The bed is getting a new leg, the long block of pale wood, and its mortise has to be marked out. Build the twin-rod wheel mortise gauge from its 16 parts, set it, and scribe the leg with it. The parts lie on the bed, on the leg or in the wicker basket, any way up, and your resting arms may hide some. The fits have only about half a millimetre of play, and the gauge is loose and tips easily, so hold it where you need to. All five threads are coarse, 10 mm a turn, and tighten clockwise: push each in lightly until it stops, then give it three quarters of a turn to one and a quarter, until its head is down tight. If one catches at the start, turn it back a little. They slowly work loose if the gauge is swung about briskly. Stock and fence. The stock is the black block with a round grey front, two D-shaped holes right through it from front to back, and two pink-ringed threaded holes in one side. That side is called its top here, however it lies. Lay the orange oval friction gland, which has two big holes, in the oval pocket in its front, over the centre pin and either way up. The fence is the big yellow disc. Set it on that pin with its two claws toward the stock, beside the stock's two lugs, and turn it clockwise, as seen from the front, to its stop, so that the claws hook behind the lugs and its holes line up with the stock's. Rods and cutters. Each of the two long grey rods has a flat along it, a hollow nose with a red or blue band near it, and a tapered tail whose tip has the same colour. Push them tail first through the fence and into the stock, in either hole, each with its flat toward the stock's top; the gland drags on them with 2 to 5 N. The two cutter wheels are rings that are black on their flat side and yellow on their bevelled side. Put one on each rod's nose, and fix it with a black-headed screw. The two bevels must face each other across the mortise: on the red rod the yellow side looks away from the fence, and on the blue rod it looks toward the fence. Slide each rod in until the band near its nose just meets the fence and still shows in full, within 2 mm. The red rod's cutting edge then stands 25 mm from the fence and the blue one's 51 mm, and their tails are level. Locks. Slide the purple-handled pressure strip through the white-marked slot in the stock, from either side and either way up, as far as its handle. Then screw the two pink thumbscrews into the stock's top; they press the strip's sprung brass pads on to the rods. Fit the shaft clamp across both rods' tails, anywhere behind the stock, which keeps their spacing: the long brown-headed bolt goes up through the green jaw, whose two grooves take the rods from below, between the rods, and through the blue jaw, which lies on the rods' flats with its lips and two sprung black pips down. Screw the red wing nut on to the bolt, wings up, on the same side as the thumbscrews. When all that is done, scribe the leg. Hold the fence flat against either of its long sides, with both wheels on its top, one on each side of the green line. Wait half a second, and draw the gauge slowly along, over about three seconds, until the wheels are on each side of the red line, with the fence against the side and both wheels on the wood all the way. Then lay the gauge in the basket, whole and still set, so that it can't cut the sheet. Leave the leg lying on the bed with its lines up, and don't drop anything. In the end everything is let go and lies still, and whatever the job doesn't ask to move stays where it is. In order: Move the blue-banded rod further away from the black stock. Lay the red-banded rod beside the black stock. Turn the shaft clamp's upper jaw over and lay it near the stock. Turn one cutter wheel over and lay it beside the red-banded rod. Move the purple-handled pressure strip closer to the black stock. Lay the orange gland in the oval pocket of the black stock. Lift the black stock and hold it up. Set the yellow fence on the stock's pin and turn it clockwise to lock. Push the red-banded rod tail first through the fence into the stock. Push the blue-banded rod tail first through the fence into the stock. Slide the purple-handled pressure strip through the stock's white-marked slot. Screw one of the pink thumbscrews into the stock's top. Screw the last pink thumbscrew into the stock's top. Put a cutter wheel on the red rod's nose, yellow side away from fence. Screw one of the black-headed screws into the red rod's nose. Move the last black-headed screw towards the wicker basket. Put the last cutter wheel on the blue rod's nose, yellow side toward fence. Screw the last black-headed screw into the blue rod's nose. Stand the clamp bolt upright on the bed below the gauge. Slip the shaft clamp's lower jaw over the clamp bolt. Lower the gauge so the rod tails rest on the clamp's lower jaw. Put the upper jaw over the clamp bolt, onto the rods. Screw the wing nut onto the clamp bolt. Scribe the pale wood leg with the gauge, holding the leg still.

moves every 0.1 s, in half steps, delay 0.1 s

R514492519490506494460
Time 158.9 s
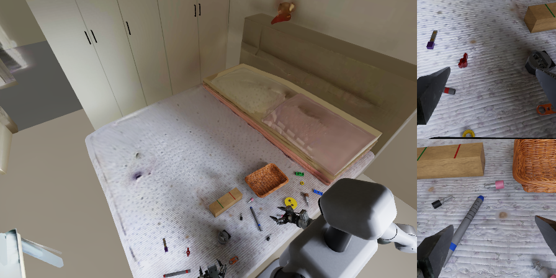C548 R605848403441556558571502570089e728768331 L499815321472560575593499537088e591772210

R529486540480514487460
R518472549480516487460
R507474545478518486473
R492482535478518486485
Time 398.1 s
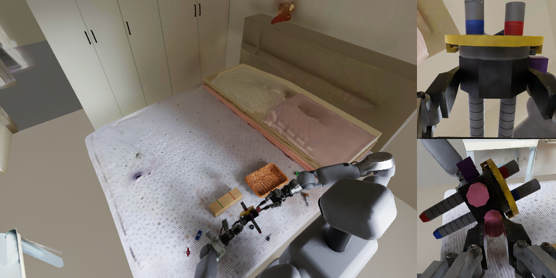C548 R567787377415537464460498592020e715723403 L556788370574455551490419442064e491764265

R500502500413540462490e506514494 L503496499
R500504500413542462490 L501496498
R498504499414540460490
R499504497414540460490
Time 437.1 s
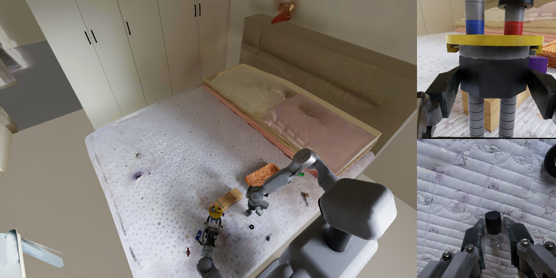C548 R570877411496600502451500413024e636738425 L510843397519497598598504481064e529797254

hold
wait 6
R500484500 L508476514499512502490
R502470501 L518450528501522503490
R499464502 L514434535504524505490
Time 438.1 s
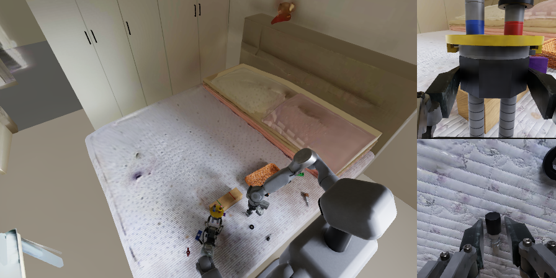C548 R570876410496600502451500413026e637737426 L512841398525498597597504475064e527797255

R500454500 L533438549501526506490e482502548
R502444497e507452507 L553444562500530504490e487508562
R502448497505500510506e525454509 L554444565505526503490
R504458500513500520506 L543462556502518504490
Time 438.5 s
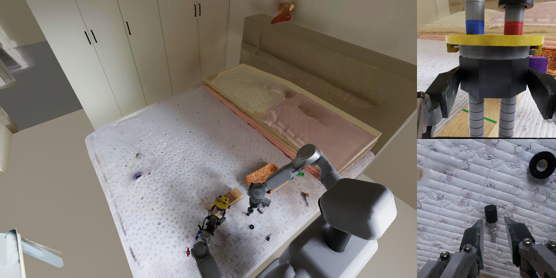C548 R570866410494600503451500413026e640731427 L521828409544498590590508456064e523797264

R518466490512500519500 L546484548499516502490
R515478488504498512500 L533488530500512500490
R511484490506500513500 L531490534502510501490
R510482495512502519500 L538494541499512502490
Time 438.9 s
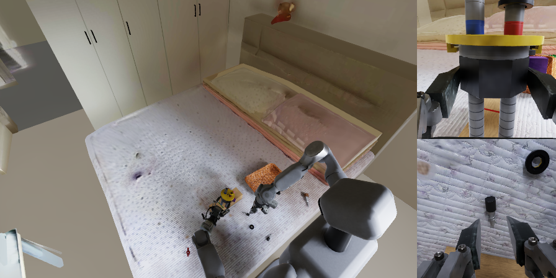C548 R572860410482598510451500413031e650727428 L529824417553498585584509447064e521797275

R519484486510500521500 L555486551499516502490
R516492486506500513500 L534490533501510503490e509506541
R519500486505500510500 L530494531502508501490e513506539
R513496491510500518500 L538496541500508500490
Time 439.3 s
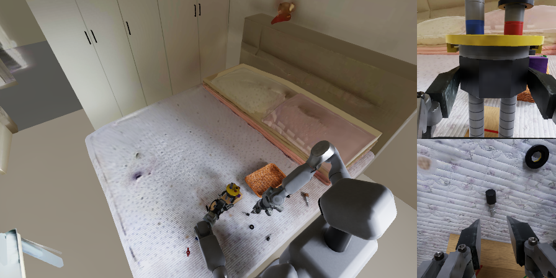C548 R574857409471594517451500413031e657727428 L538822424560498580579511440064e522798283

R521500485510500518500 L551490551499512502490
R520504484505500510500 L535494534500510500490
R519510486504500512500e528524494 L532500532500508500490
R514508492510500518500 L542504538499508502490
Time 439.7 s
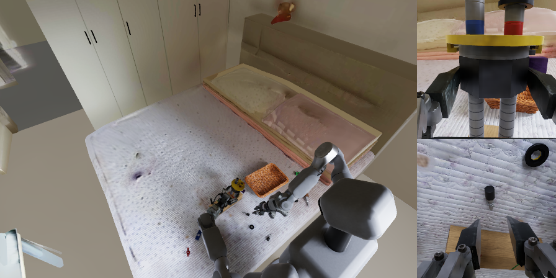C548 R575856408457587524451500413031e664730428 L546820433566498575575512434064e524797295

R526516486510502518500 L557496548499512502490
R520514484505502510500 L536496532500508500490
R521522485505502510500 L529502533499506502490
R513520491510500518500 L542508538499508502490
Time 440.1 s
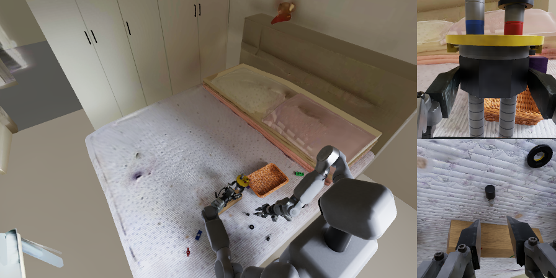C548 R577857407447579531451500413031e668735426 L555820441571499571570512430064e526796305

R527532487510500518500 L559500549500512500490
R521526492505500510500 L536500532500508500490e499478547
R521532492505502508500 L527506529499504502490e497478538
R507524500509502515500e523552482 L528514530498504503490
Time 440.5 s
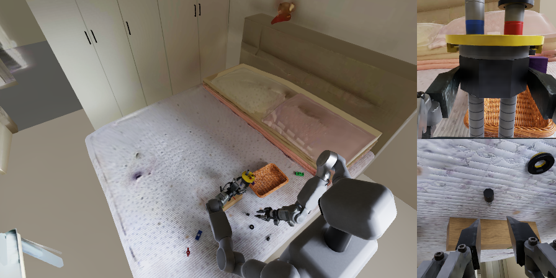C548 R579860405438570535451500413031e670742425 L565819448575498566565513425064e528792316

R514532492507500511500e530556479 L539508532
R515528498505502508500 L531504526499504502490
R510522499505502508500 L518508521e505478536
R504516498503500507500e523532482 L511506516500502500490
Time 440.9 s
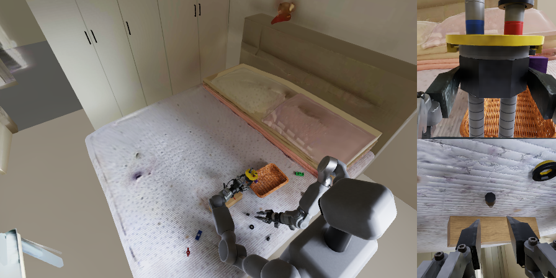C548 R580864405432562539450500413031e674751421 L571820454577500564563513424064e531789323

R498516499e528528482 L506506509
R497516508 L501504503
R493512507
R492512505
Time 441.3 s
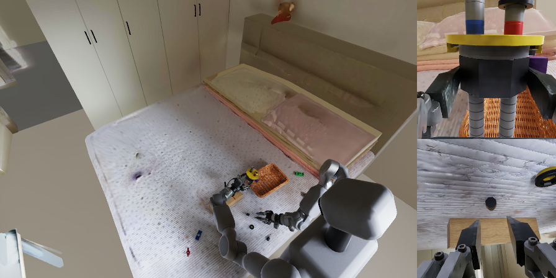C548 R580867405430560539451500413031e677755419 L573821455578500563562514423064e531787326

R492512502e516520486
R493512503e522522483 Le487490501
R498512506 Le485490502
R500506504 L498506499
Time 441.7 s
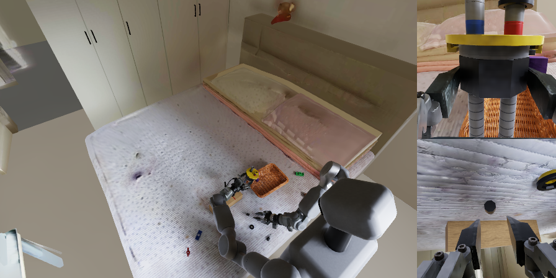C548 R578869406430560539451500413031e679757418 L573821455578499563562513423064e530787326

hold
hold
hold
hold
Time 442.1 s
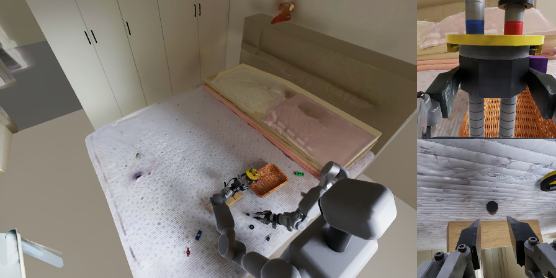C548 R578869406430560539451500413031e679758417 L573821455578500563562513423064e530786326

hold
hold
hold
hold
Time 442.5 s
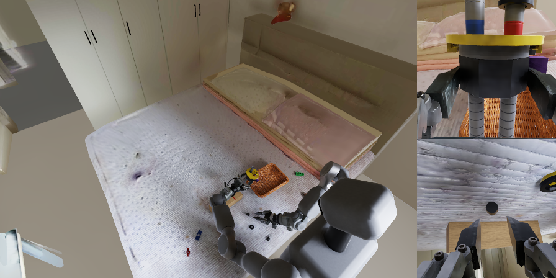C548 R578869406430560539451500413031e679758417 L573821455578500563562513423064e529786326

hold
R486512508
R474522514502502501500
R478514512
R483512508e505520489
R484514511e509520486
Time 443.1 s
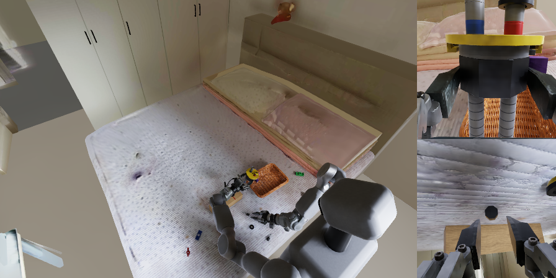C548 R574872408430560540450500413031e675761417 L573821455578500563562513423064e529786326

R486512515
R488510511
R489508507
R490508505
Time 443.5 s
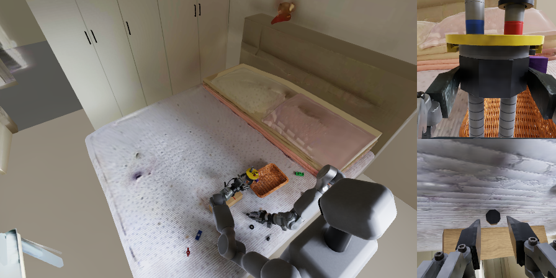C548 R571875410431560540450500413031e676764415 L573821455578500563562513423064e529786326

R490508505e506514490
R489508507e509516489
R495508508
R497504508500502500468
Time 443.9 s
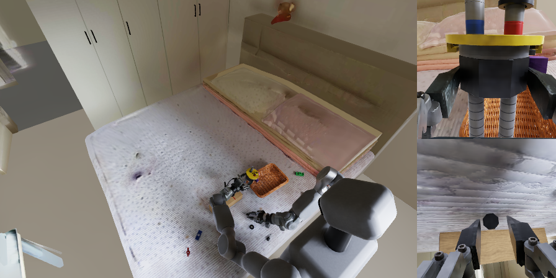C548 R569876411430560540450500413031e676766414 L573821455578500563562513423064e529786326

R499502502500500500468
R498500499500500500479
R500500500500500500485
R500500500500500500485
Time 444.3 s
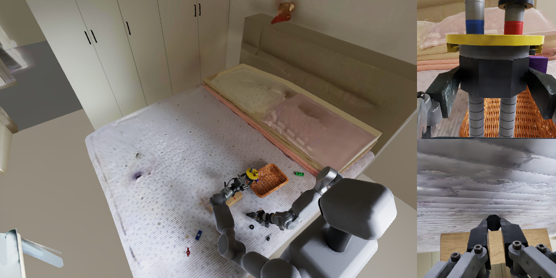C548 R569877411431560540450500414015e676766414 L573821455578500563562513423064e529786326

R502500501500500500485
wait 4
R500480500
R500462500
R498444503
R498436503
R500428507506492494490
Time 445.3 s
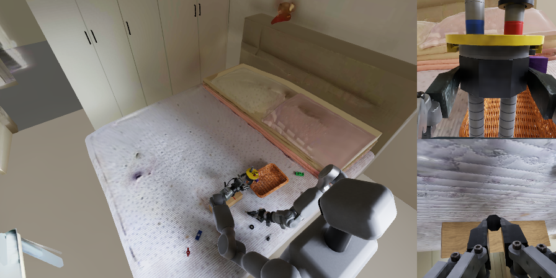C548 R570870411431560540450500414015e679761415 L573821455578500563562513423064e529786326

R502422508510484488490
R501428513512486489490e536450506
R502428511512484489490e538452503 Le489492502
R507426511512480484490 Le489490502
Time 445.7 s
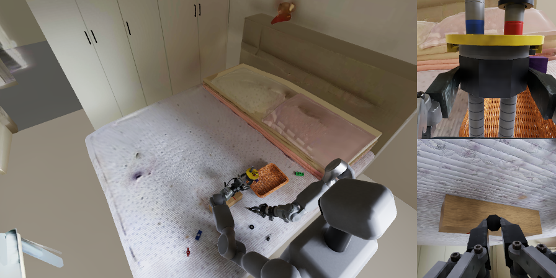C548 R571857412433564537459510409015e685752417 L573821455577499563563513423064e529786326

R502430515512484489490 L502504497
R502430515513484487490
R509430513515478481490
R500440514511484490490
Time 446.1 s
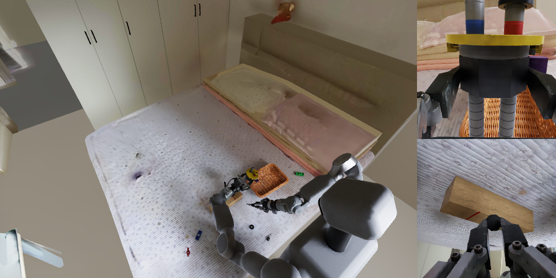C548 R574845414437570534474523406015e691741418 L573821455578500563562513423064e528785326

R504440517512484489490
R512436515516478479490
R506422520517474480490
R506424520517474480490e526458488
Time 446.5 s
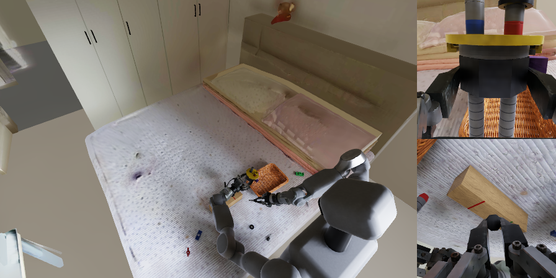C548 R577834417442575531493533406015e696732417 L573821455578500563562513423064e528785326

R508428524520476480490
R505428522519474481490
R506434520517474480490 Le492492505
R511440524518476478490 Le491490504
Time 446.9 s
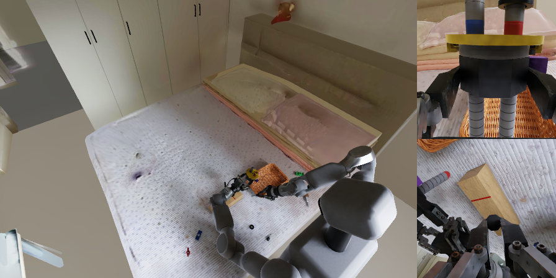C548 R580822420450581530517543412015e699723416 L573821455577499563563513423064e527785326

R510444521518474478490 L501504498
R509446523521472478490
R512450526521474478490e454386502
R513454525521474478490e456394496
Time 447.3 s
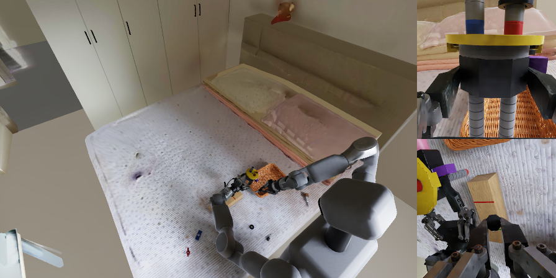C548 R583813423458585531541548422015e694707417 L572821455578500563562514423064e526784327

R513458525522474476490
R513462520519474477490
R513468520518472476490
R513472520518474476490e435396471
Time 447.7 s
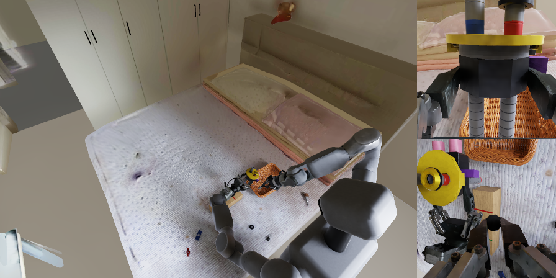C548 R586806427467588535563548439015e686689415 L573821455578500563562513423064e526784326

R512476522518476478490e426396467 L515496476
R516478524519476477490 L533492452499500502490
R513486517512484484490 L541494450
R508490514513484487490 L547510456
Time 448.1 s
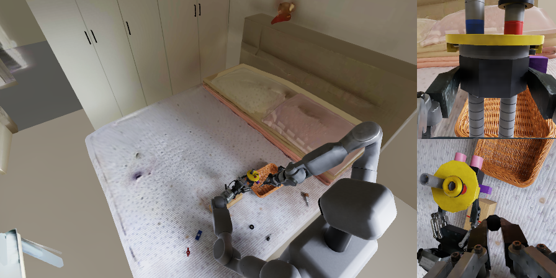C548 R589802430474588539579543456015e673672410 L574821450577501564564513424064e523787319

R512492515513482482490e436440467 L540532459
R511494509511484483490e432438462 L530546460
R513494517512484484490 L523554467
R509498515511484486490 L520552475
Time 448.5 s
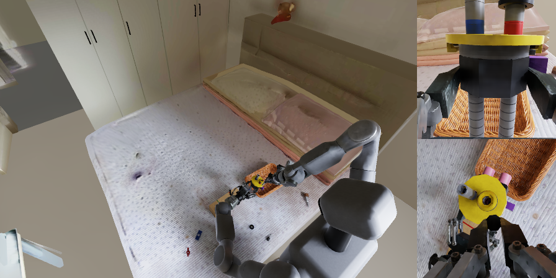C548 R591801432479588543588537469015e663663404 L581827443578500563563514423064e523791313

R509500513510486488490e443468471 L520556480
R506500509508488491490e442468468 L517544485
R511510512512484484490 L510520492
R513518513513480480490 L506508494
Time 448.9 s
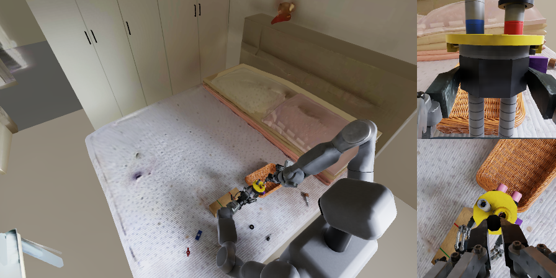C548 R592801434481586547593531481015e653658400 L583836439577500563563514423064e526793312

R510520506511484483490e429492481 L507502497
R505518503504494493490e446498487 L507502497
R502516501 L507502497
R501514503 L507502497
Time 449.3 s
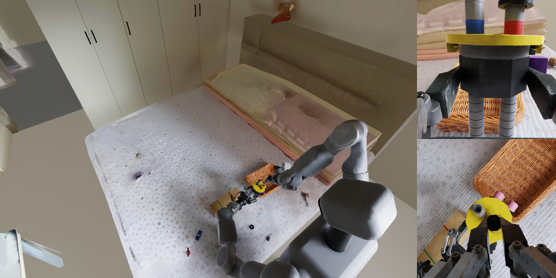C548 R593805435484585551597524490015e642657398 L583836439577500563563513423064e526793312

R499514502 L506500499
R499512502
R499512502
R499512502e480506502
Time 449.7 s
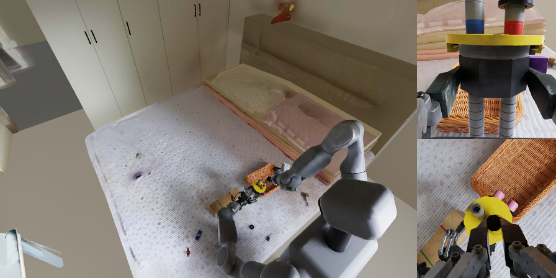C548 R593808435485585551597523490015e640659399 L584836439578500563563513423064e527793312

R499508502e482502498
hold
hold
hold
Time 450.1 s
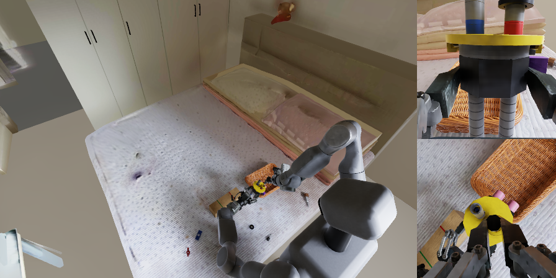C548 R593809436484585551597524490015e638659399 L584836439578500563562513423064e527793312

hold
R501502503496498500490
R502504508489494498490
R500504512494498498490
R497506512
R497508501
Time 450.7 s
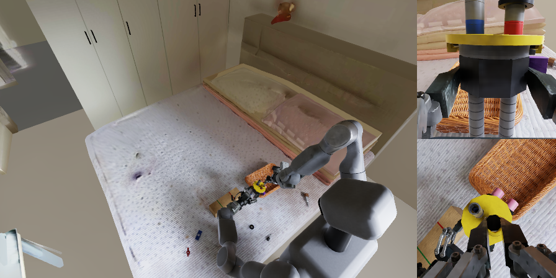C548 R593810437484587546597522491015e638659399 L584836439578500563562513423064e527793312

R498510499
R496510500
R496508500
R496510500
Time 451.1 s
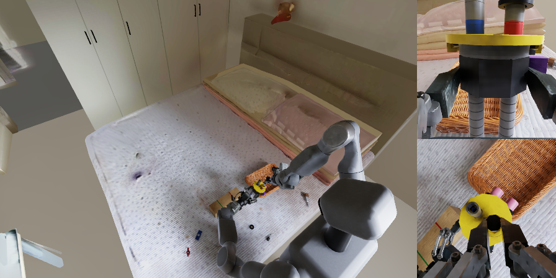C548 R593812436485587546597522491015e637661401 L584836439578500563562513423064e527793312

R494512501
R496508500
R497502501
hold
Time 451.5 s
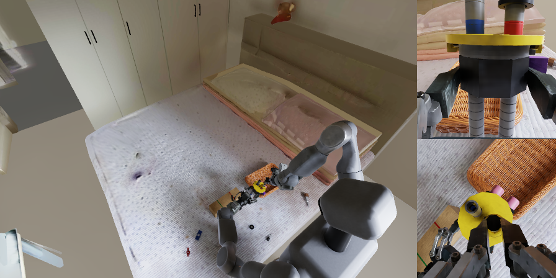C548 R592814436485587546597522491015e636662402 L584836439578500563562513423064e527793312

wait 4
R498502499
R498504499
R498504499
R498504499
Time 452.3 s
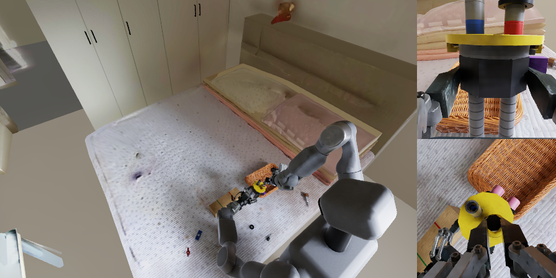C548 R592815437485587546597522491015e636663402 L584836439578500563562513423064e527793312

R498504499
R498506499
R497506498
R500500500
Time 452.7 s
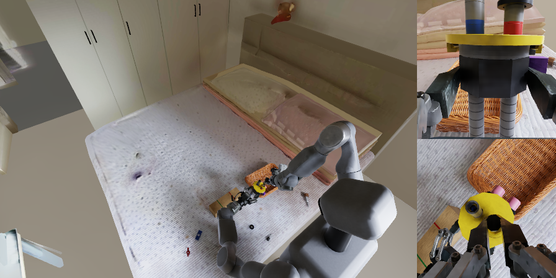C548 R592815437485587547597522491015e635663402 L584836439578501563562513423064e527793312

R500500500
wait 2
R500496500
R500494500
R502492501
R503490499
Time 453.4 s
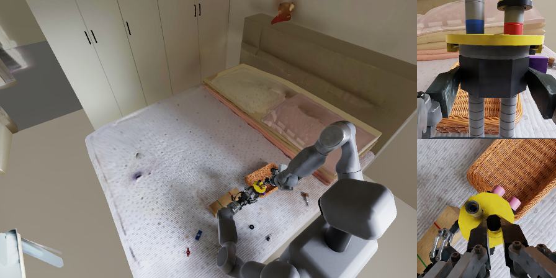C548 R592815437485587546597522491015e635663402 L584836439578500563562513423064e527793312

R503492499
hold
hold
hold
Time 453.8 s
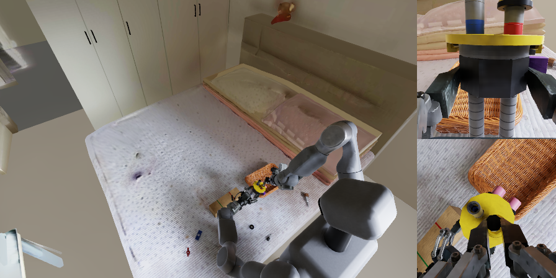C548 R592814437484587546597522491015e636662402 L584836439578500563562513423064e527793312

R503502499
R504504498
R504504498
R504504498
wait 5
R500502500
R498504499
R498506499
R497506501
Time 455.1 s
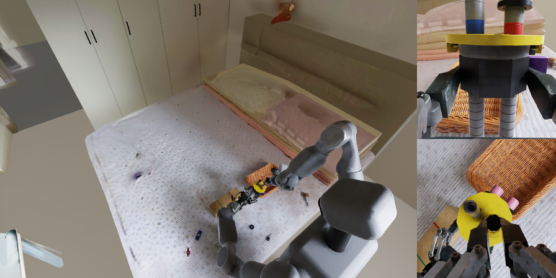C548 R593815436485587546597522491015e636663402 L584836439578500563562513423064e527793312

R497504501
R496504502
R496504502
R500500500
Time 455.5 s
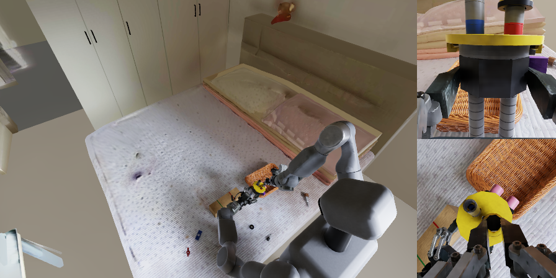C548 R593816436484587546597522491015e635664403 L584837439578501563562513423064e527793312

R500500500
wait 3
R500496500
R500494500
R502492501
R502492501
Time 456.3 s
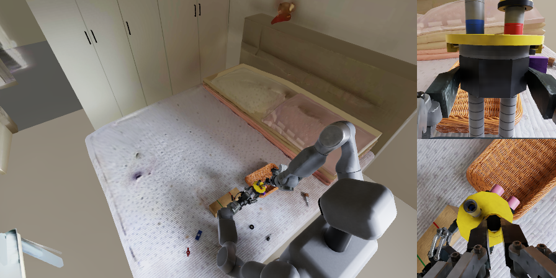C548 R593815436484587546597522491016e635663403 L584836439578501563562513423064e527793312

R502492501
R501492498
R501494498
hold
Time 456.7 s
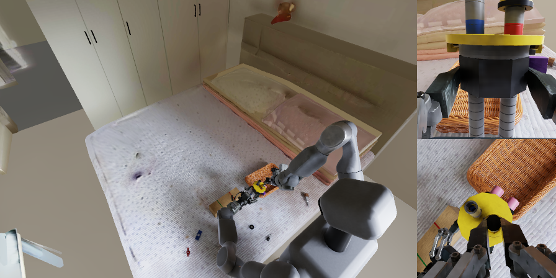C548 R593814436484587547597522491016e636662402 L584836439578501563562513423064e527793312

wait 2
R499502502
R496504502
R497504501
hold
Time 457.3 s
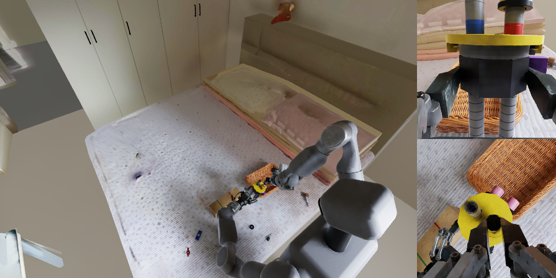C548 R593814437484587546597522491016e636662402 L584836439578501563562513423064e527793312

hold
hold
R497502501
R496504502
R496502502
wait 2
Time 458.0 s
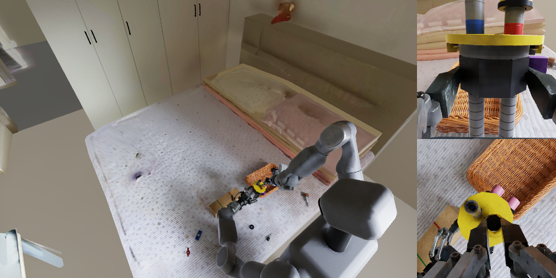C548 R592815437484587546597522491016e636663402 L584836439578501563562513423064e527793312

hold
R499502502
R500504500
R498504499
R498504499
R498504499
R498506499
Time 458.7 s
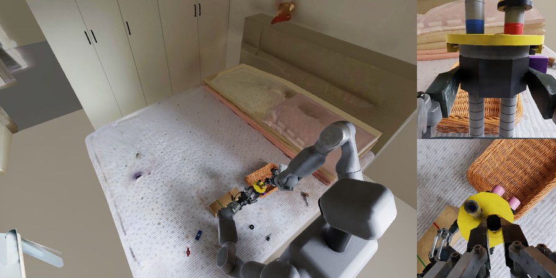C548 R592815437485587546597522491016e635663403 L584836439578501563562513423064e527793312

R500500500
R500500500
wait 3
R500498500
R502494501
R502492501
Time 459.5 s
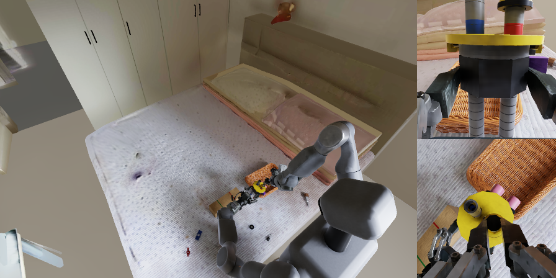C548 R592816437485587546597522491016e635664403 L584836439578501563562513423064e527793312

R503492499
R503492499
R504492498
R503494499
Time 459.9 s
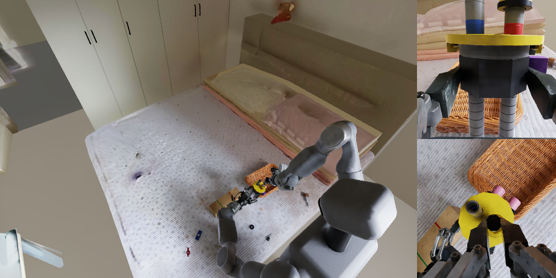C548 R592814437484587546597522491016e636663402 L584836439578500563562513423064e527793312

hold
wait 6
R503502499
hold
hold
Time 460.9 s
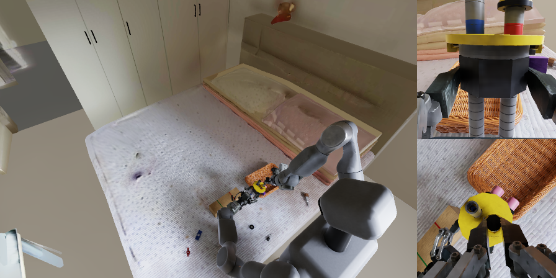C548 R593814437484587546597522491016e636662401 L584836439578500563562513423064e527793312

R499502502
R499504502
R499504502
R497504501
R497502501
